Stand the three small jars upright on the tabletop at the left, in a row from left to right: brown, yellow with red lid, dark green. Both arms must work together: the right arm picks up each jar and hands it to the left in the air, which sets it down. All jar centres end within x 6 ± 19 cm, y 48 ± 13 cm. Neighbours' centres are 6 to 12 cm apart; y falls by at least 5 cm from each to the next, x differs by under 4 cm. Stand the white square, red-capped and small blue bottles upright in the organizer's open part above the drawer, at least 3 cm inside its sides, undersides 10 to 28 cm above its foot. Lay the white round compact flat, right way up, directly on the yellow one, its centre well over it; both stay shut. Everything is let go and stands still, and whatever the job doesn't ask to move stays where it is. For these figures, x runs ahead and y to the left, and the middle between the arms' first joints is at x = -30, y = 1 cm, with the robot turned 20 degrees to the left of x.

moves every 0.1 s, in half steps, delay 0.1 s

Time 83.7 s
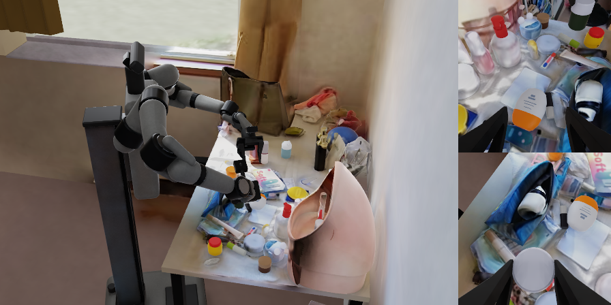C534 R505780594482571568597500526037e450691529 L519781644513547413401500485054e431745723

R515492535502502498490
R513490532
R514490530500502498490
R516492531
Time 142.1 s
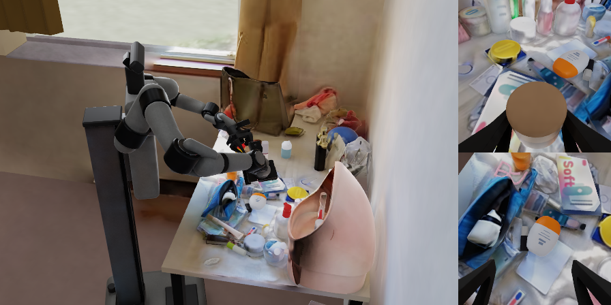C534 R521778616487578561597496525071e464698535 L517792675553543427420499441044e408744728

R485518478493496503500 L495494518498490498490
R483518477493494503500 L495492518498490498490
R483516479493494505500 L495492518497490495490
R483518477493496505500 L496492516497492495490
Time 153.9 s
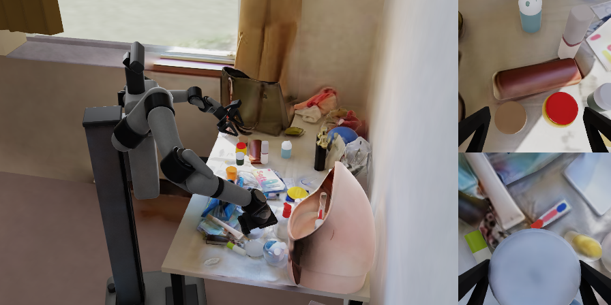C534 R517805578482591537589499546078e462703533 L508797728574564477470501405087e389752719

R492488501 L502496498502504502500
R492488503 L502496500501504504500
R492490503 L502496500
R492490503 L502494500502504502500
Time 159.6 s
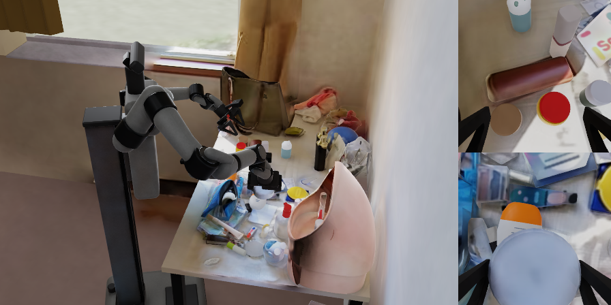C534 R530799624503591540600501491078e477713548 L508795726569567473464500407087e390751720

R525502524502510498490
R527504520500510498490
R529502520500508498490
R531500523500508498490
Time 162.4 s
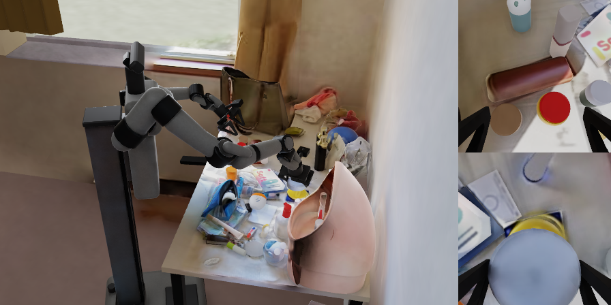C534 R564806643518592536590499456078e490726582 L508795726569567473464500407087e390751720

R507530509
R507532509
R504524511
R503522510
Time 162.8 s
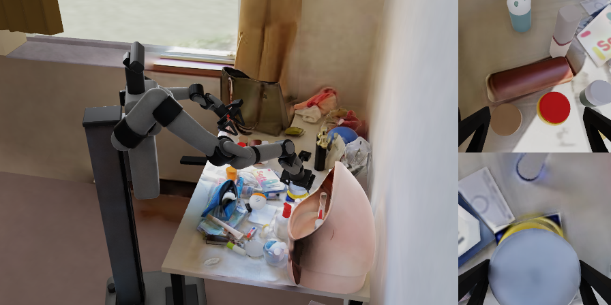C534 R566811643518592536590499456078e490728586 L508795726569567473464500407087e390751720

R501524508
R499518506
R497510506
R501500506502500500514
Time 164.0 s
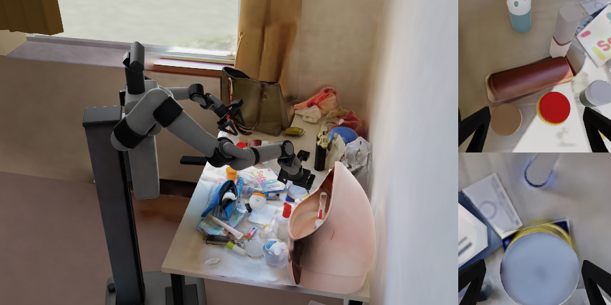C534 R565810645518591539590501457089e490729585 L508795726569567473464500407087e390751720

R496478487
R496472487
R500470484
R498472484
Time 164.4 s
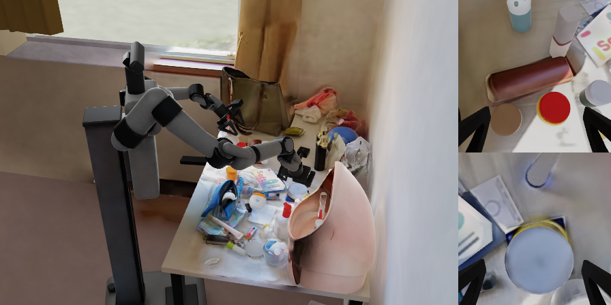C534 R564806644518590539590501457089e490727582 L508795726569567473464500407087e390751720

R498472486
R500482488
R496484487
R490482484
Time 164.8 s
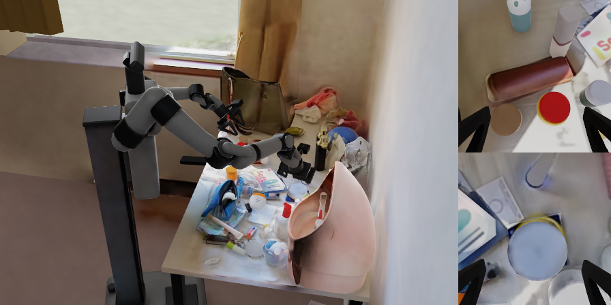C534 R563801643518590539590501457089e490725578 L508795726569567473464500407087e390751720

R488478482
R491474478
R491476478
R489478480
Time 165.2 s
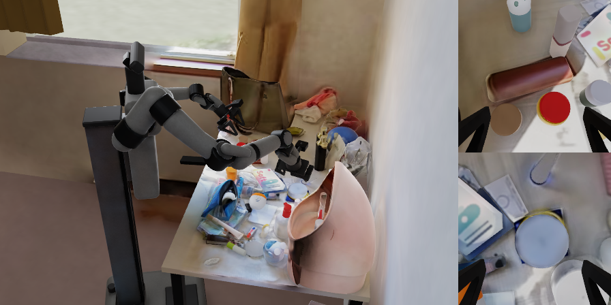C534 R561797641518590539590501457089e489724574 L508795726569567473464500407087e390751720

R489478478
R490478482
R491478480
R488478482
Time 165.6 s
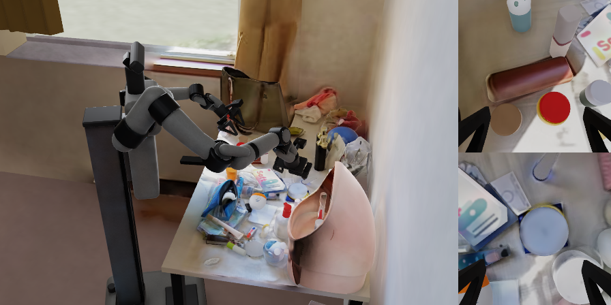C534 R558791638518590539590501457089e488721569 L508795726569567473464500407087e390751720

R489476480
R494484485
R499494490e497504493
R499500494e498510498
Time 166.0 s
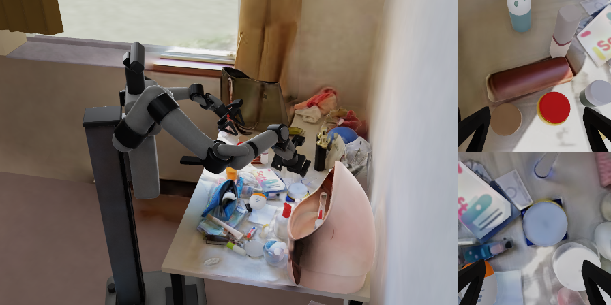C534 R557788636518591538590500457089e487719565 L508795726569567473464500407087e390751720

hold
R497506495
R499504494
R501504496
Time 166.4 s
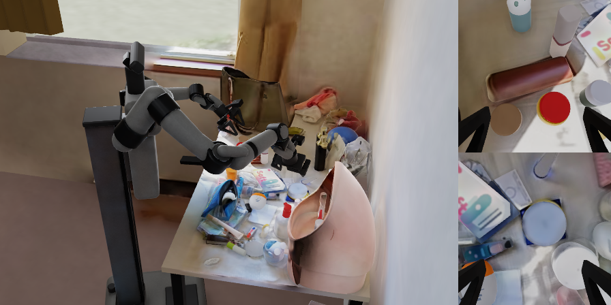C534 R557787636519591538590499457089e487720565 L508795726569567473464500407087e390751720

hold
hold
hold
hold
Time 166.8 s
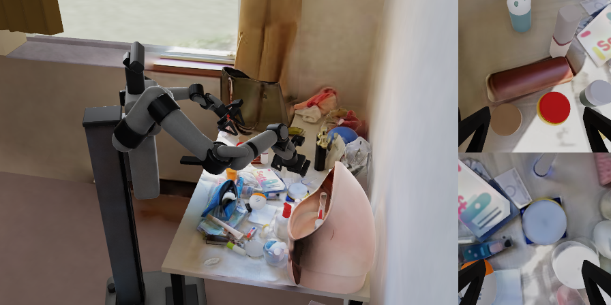C534 R557787636518591538590500457089e487720565 L508795726569567473464500407087e390751720

hold
hold
hold
hold
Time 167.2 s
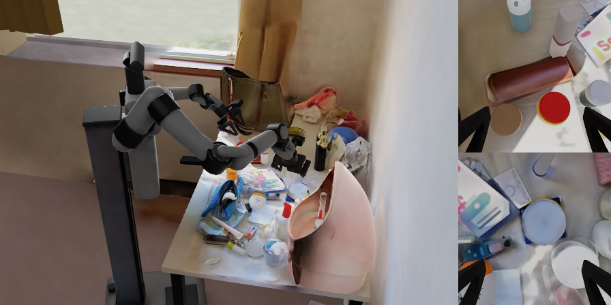C534 R557787636519591538590499457089e487720565 L508795726569567473464500407087e390751720

hold
hold
hold
hold
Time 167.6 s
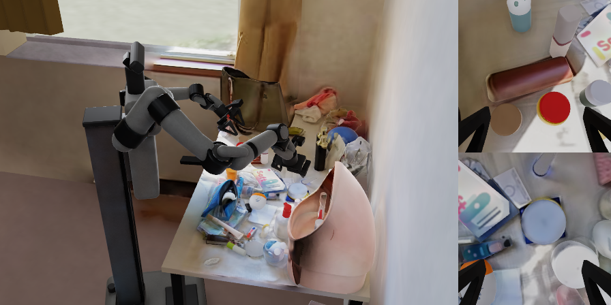C534 R557787636519591538590499457089e487720565 L508795726569567473464500407087e390751720

hold
hold
hold
hold
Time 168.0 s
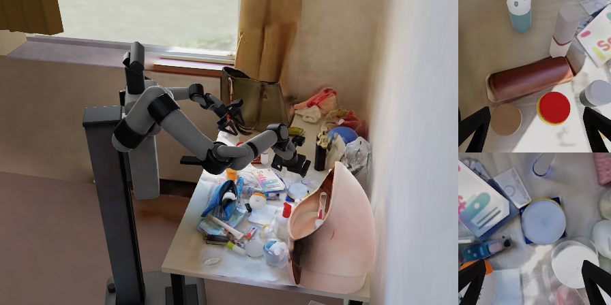C534 R557787636519591538590499457089e487720565 L508795726569567473464500407087e390751720

done
